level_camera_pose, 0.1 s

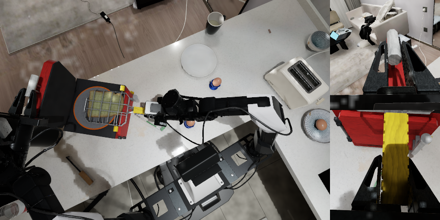R -67 624 102, -80 59 10, 12 -1 99, 25. L -356 403 118, 13 -4 99, 96 24 -12, 17. Camera 865, 0 98 18, 100 0 0
R483656276420559510512499599025 L411601279513496599596524488017

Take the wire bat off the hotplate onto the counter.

R496645276419557512515500599000 L422604278514502599594530486001
